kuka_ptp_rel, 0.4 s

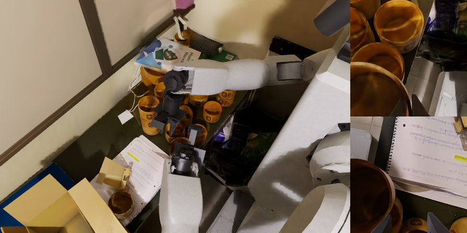R joints -33 -29 52 106 27 -43 86, 458 39 193, -9 38 -92, 97 23 0, 30. L joints 5 46 -44 -125 16 48 27, 355 21 146, 20 -63 -75, -94 -33 2, 6. Camera 134 404 974, 36 -46 -82, -79 -62 0

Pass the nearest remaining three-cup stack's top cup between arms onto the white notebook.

R: PTP_REL {A1 1.36, A2 -3.46, A3 -8.69, A4 -1.84, A5 -7.48, A6 -5.38, A7 -6.72}
R: GRIP(34.0)
L: PTP_REL {A1 -11.51, A2 -5.66, A3 11.91, A4 0.56, A5 4.87, A6 4.42, A7 -15.84}
L: GRIP(0.0)
